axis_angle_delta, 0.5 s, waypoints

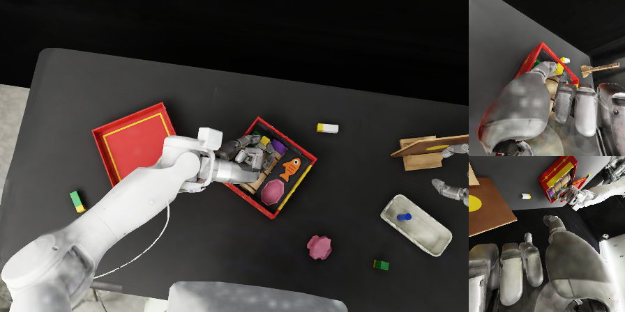R 454 -332 238, 15 62 -77, -97 23 0, 47, tips -54 -66 198, -50 -123 198, -26 -77 96, -8 -80 90, 10 -87 79. L 479 18 93, 84 -47 -27, -48 -88 4, 15, tips -44 83 191, -43 107 191, -25 79 99, -6 81 93, 14 87 84. Camera 257 46 1030, 19 3 -98, 18 -98 0

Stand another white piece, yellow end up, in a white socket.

right position: 0.0 0.0 0.0; rotation: 0.81 -0.35 -0.47 0.1; gripper: 4.9; thumb: 0.0 0.0 0.0; ring: 0.0 0.0 0.0
left position: 0.2 0.2 -0.5; rotation: 0.51 -0.79 0.34 0.3; gripper: 0.0; thumb: 0.0 0.0 0.0; index: 0.0 0.0 0.0
